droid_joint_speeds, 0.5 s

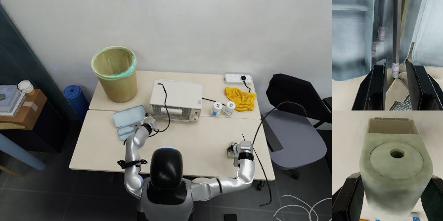R joints -44 -86 29 23 -112 -72 -23, 261 -367 57, 30 -1 -95, 5 100 0, 47. L joints -106 27 -119 45 106 -49 17, 427 135 38, 50 19 -84, 72 45 53, 18. Camera -169 14 1106, 54 1 -84, 4 -100 2

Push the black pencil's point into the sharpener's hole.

[-0.18, -0.10, 0.27, -0.01, 0.28, 0.03, 0.14, 0.97, 0.09, -0.12, -0.15, 0.26, -0.03, 0.14, 0.11, 0.78]
